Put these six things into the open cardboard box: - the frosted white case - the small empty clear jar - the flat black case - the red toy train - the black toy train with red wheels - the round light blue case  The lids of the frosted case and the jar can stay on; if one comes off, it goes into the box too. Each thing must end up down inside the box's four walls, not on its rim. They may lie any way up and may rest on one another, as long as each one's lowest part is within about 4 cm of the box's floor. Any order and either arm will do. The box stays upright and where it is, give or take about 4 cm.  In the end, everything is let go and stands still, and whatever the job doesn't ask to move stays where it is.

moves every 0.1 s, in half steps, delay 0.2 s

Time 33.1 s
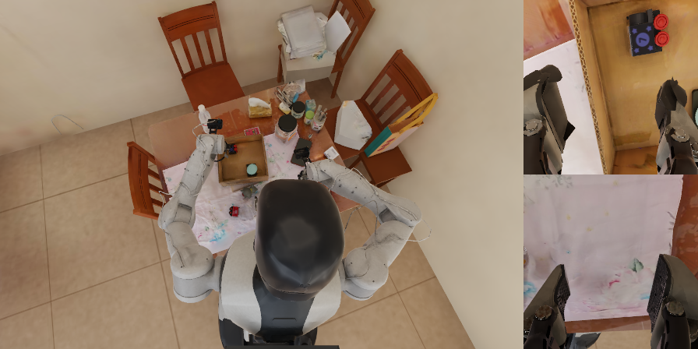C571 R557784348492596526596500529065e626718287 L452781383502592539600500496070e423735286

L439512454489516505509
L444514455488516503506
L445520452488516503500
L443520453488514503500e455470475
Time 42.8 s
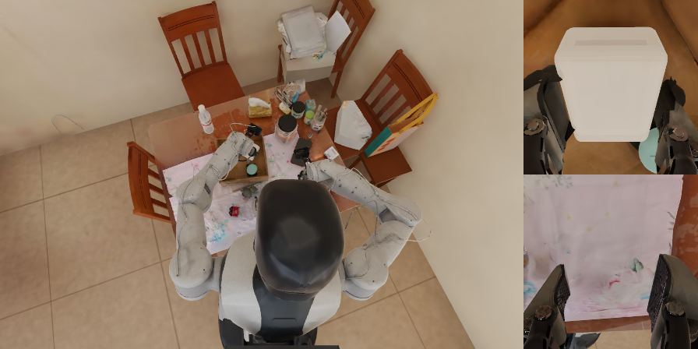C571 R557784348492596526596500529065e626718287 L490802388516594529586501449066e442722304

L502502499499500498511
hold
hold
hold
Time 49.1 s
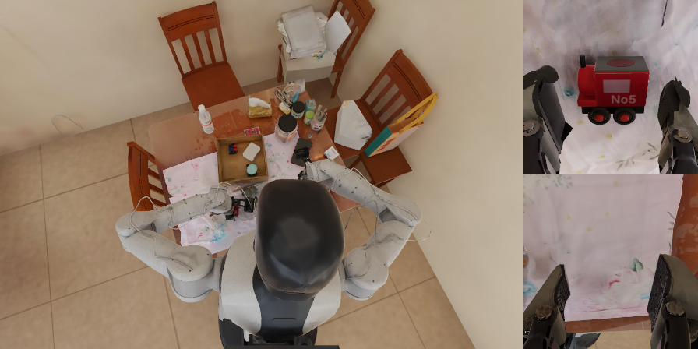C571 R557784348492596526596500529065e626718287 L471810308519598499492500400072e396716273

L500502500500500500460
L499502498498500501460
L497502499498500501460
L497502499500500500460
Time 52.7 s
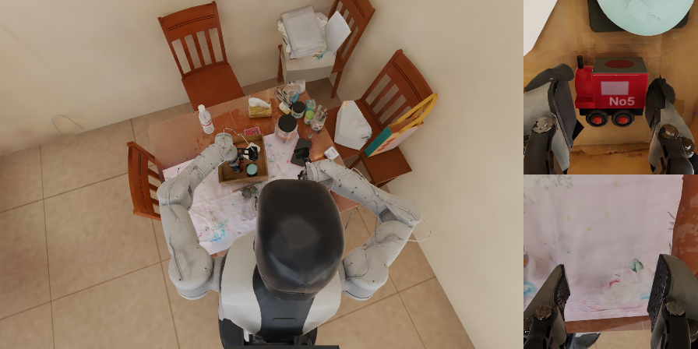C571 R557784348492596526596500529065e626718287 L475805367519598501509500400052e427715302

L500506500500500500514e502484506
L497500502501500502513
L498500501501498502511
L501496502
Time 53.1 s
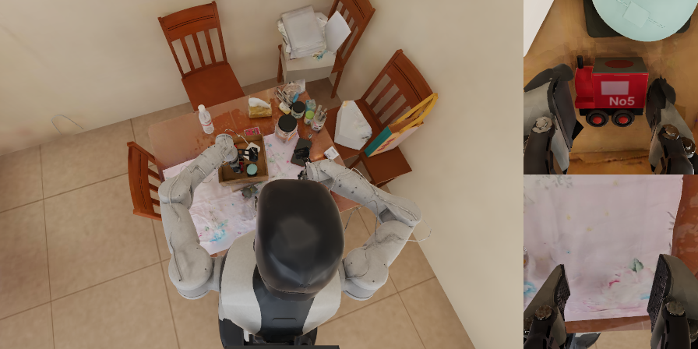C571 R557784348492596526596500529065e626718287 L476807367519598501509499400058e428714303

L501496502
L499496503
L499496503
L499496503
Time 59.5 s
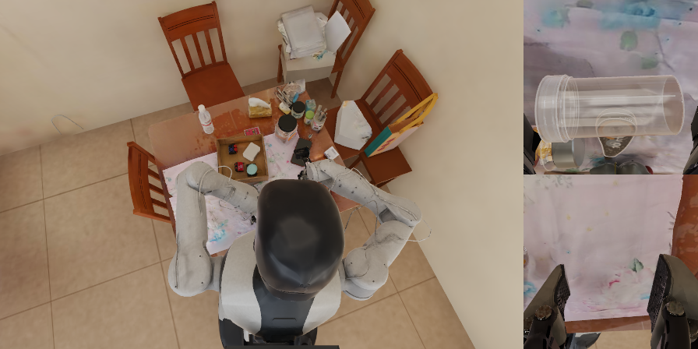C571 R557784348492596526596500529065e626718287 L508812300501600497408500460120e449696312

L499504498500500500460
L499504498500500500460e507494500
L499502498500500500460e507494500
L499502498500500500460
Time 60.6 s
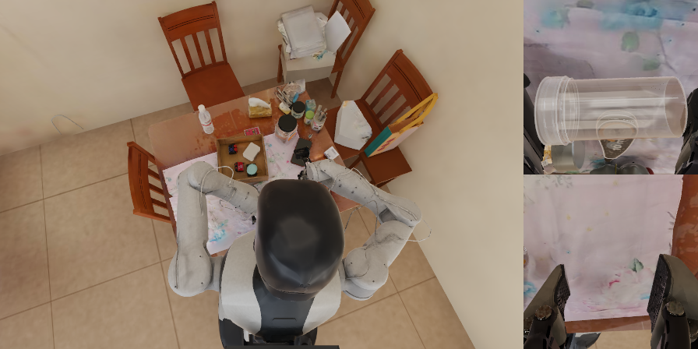C571 R557784348492596526596500529065e626718287 L508812300501600497408500460106e450695313

L502424499
L489400527502490499490
L477394541502482499490
L466414561502474499490
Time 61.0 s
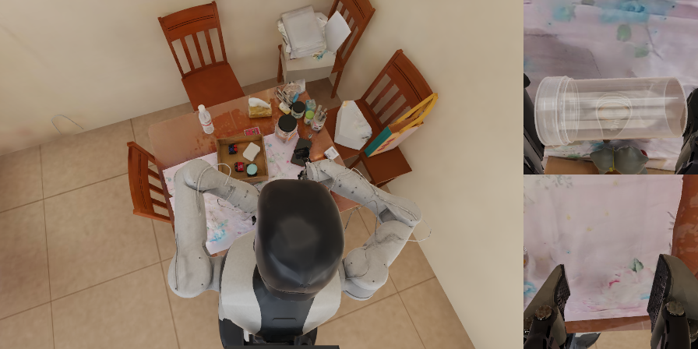C571 R557784348492596526596500529065e626718287 L507800299501600496410499457106e446687312

L458436568502468499490
L456458567503466501490
L459472565503468501490
L459484562501470502490
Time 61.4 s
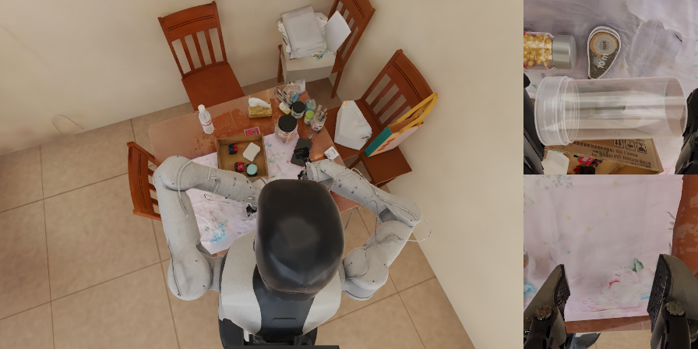C571 R557784348492596526596500529065e626718287 L500787310502600496419499441106e436677309

L458488563501470502490
L455492563502468499490
L455496563502468499490
L457498562500468500490e486496493
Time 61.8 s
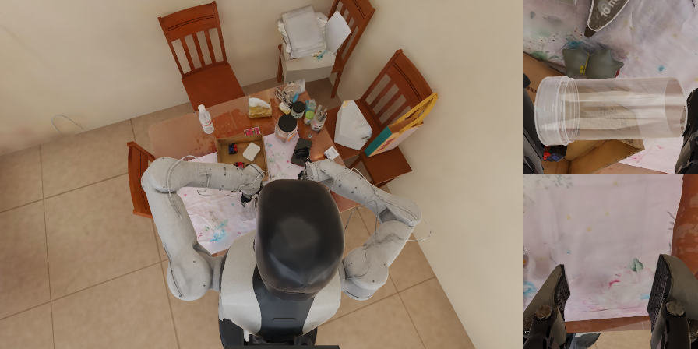C571 R557784348492596526596500529065e626718287 L492784322503600497434500425106e430674307

L457500562501468502490
L454502566501468502490
L453504564501468502490
L456506560500468500490
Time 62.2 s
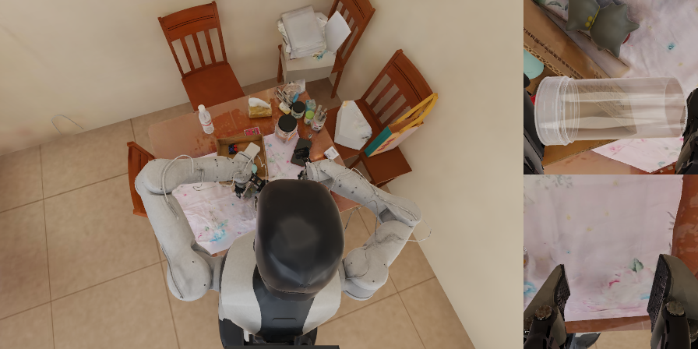C571 R557784348492596526596500529065e626718287 L484783334503600498453500412106e426673305

L456508560500468500490
L454510561501468502490
L453512559501468502490
L456514557500470500490
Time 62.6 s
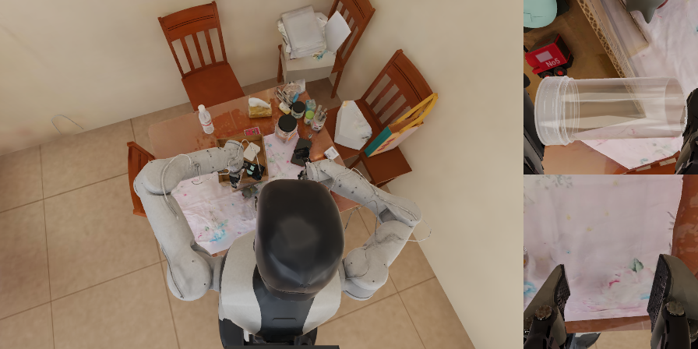C571 R557784348492596526596500529065e626718287 L476784347504600499474500403105e425675305

L456516557498470501490
L457522555498470501490
L457528555501470502490
L469548537499480503490
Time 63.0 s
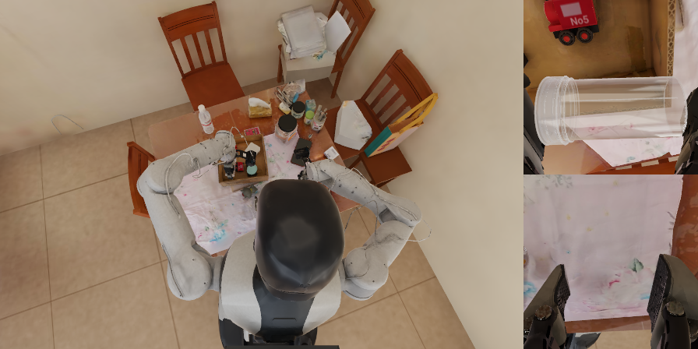C571 R557784348492596526596500529065e626718287 L467786359504600500497500400105e427679306

L482562519498488501490
L492546503e505542504
L494540499e501536502
L502540499
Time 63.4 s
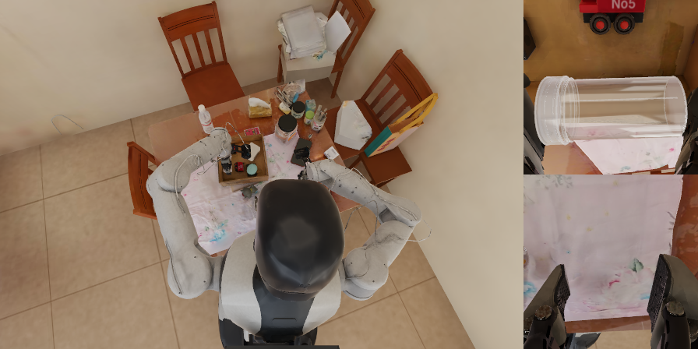C571 R557784348492596526596500529065e626718287 L462795366503600500509500400105e430686308

L499542496
L501534497
L499528498
L499524498
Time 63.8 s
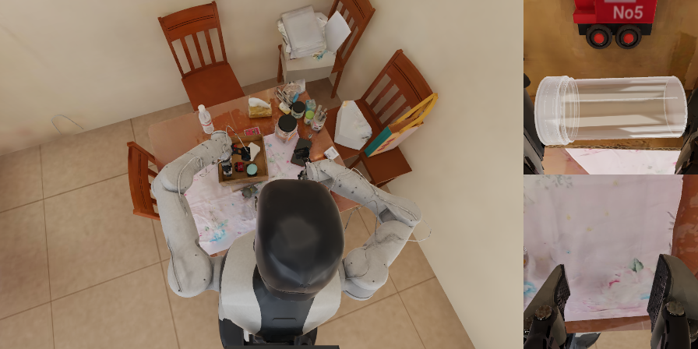C571 R557784348492596526596500529065e626718287 L462802366504600500510500400105e431692309

L498520497
L498516497
L498516497
L499516498
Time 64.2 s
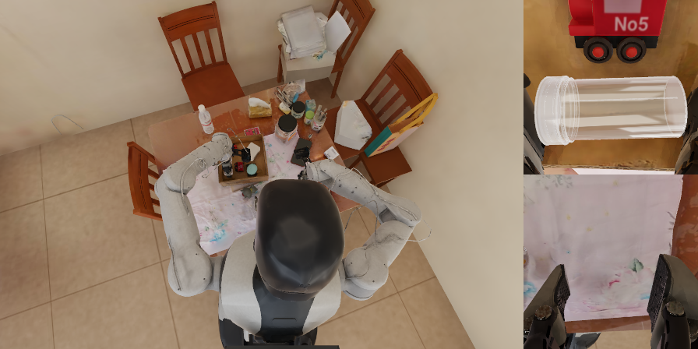C571 R557784348492596526596500529065e626718287 L462806366504600500510500401105e432695309

L501516497
L499510498500500500514
L498508497500500500513
L498504497501500502511
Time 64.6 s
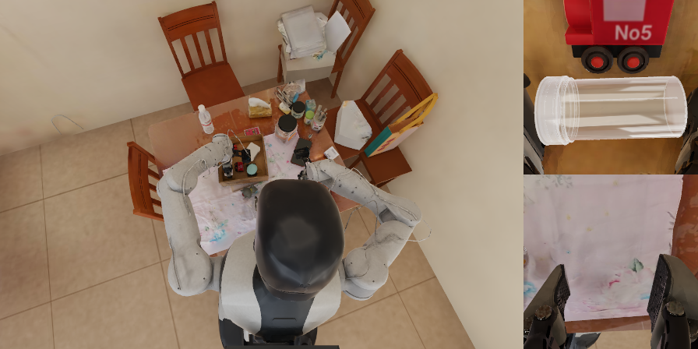C571 R557784348492596526596500529065e626718287 L462808366504600500510500401106e433697309

L498504497
L498502497
hold
hold
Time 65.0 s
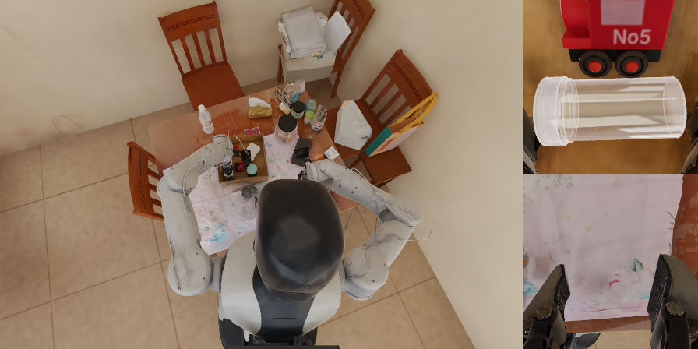C571 R557784348492596526596500529065e626718287 L462809366504600501510500401117e433696309

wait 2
L499464498
L499428498
L502394506
L505380504
L506396506
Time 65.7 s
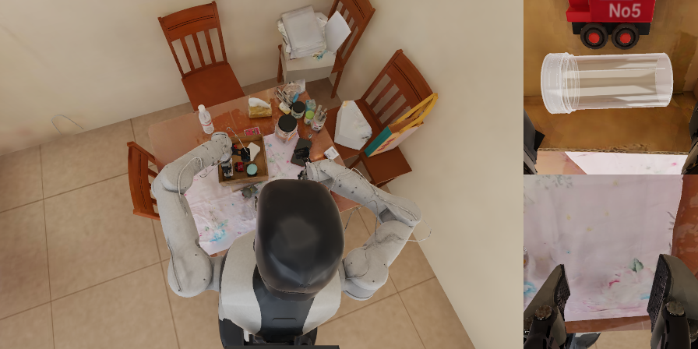C571 R557784348492596526596500529065e626718287 L461800365502600500510500401117e430691308

L505420504e477466486
L503460501e485490491
L506486501
L504498499
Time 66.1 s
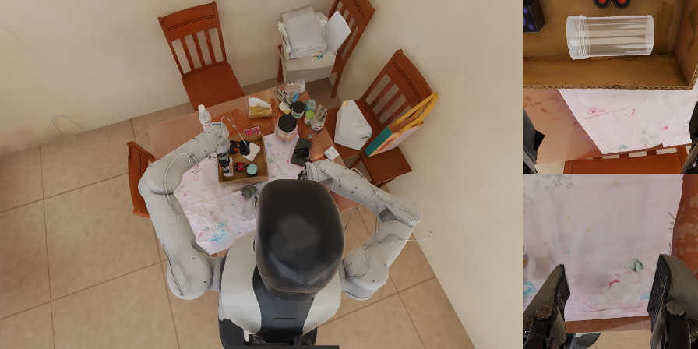C571 R557784348492596526596500529065e626718287 L461782366502600501510500401117e425681306

hold
hold
hold
hold
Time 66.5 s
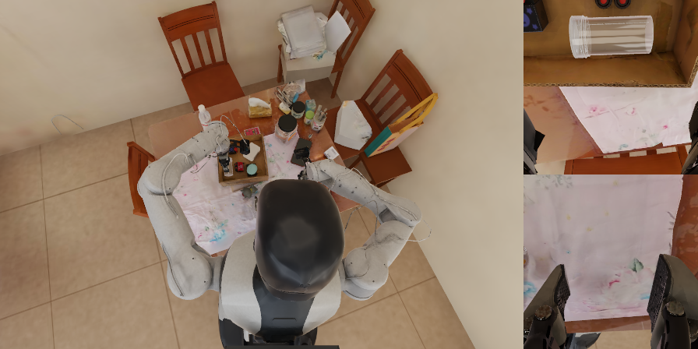C571 R557784348492596526596500529065e626718287 L462781366503600501510501401117e424681306

hold
hold
hold
hold
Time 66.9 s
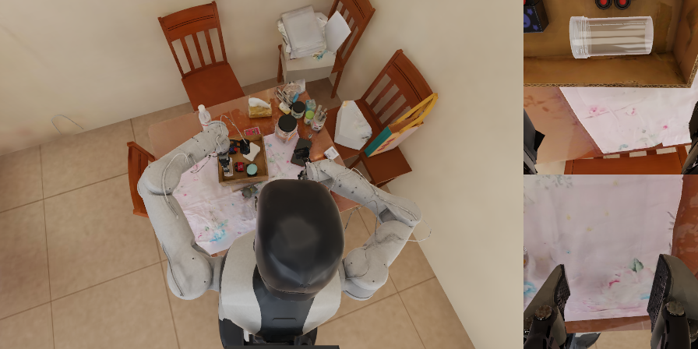C571 R557784348492596526596500529065e626718287 L462781366503600501510500401117e424681306

hold
hold
hold
hold
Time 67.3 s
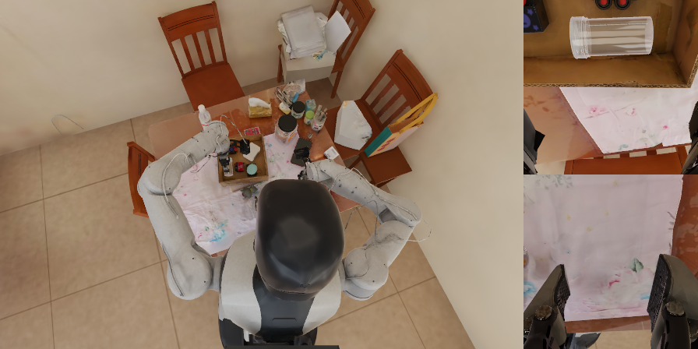C571 R557784348492596526596500529065e626718287 L462781366503600501510500401117e425681306

done
